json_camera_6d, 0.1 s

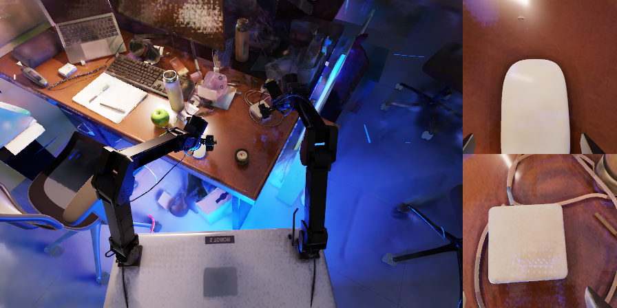R 167 -201 1091, -32 0 95, 86 -43 28, 84. L -140 -43 1020, 1 -1 100, 100 2 -1, 74. Camera 886, 0 -54 -84
{"right": {"position": [0.167, -0.201, 1.091], "rotation": [-0.411, -0.901, -0.140, 0.855, -0.434, 0.284], "gripper": 0.084}, "left": {"position": [-0.140, -0.043, 1.020], "rotation": [0.018, -1.000, -0.010, 1.000, 0.018, -0.014], "gripper": 0.074}}

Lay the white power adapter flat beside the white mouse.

{"right": {"position": [0.168, -0.201, 1.091], "rotation": [-0.411, -0.901, -0.140, 0.855, -0.434, 0.283], "gripper": 0.084}, "left": {"position": [-0.168, -0.056, 1.008], "rotation": [0.060, -0.998, -0.025, 0.997, 0.061, -0.038], "gripper": 0.077}}
